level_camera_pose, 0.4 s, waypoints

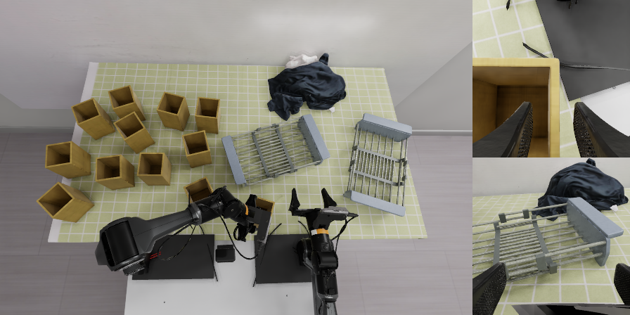R 286 853 192, -4 23 97, 100 7 3, 100. L 102 861 88, 47 87 -15, -29 -1 -96, 31. Camera 982, 4 94 35, 100 -4 0
R572713298496523597600507503100 L526715272547587485471499404031

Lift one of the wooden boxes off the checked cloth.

L526715272547587485471499404000
